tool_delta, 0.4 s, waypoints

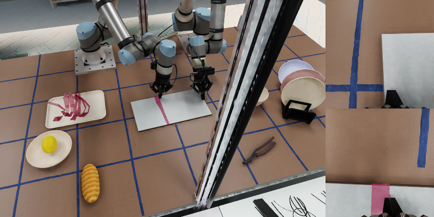R -18 886 885, -13 99 -4, 95 14 28, 2. L 219 895 876, 14 82 -56, -97 -1 -25, 0. Camera 918, 0 75 67, 100 0 0

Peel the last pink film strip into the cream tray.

R496497481500500500498 L500500500500500500501
